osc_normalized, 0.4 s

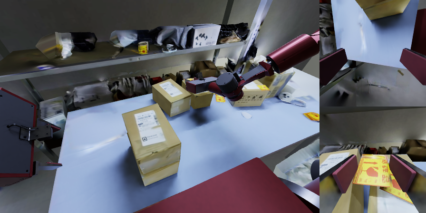R 652 -433 149, 95 4 -32, 3 -100 -3, 52. L 367 157 249, 30 -25 -92, -95 -1 -31, 92. Base. Head -22 42. Camera 90 -22 556, 69 -27 -67, -37 -93 0

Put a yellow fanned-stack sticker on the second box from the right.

[0.019, 0.146, -0.002, -0.002, 0.032, 0.097, -0.05, 0.000, 0.000, 0.000, 0.000, 0.000, 0.000, -0.99, 0.000, 0.000, 0.000, 0.000, 0.000]
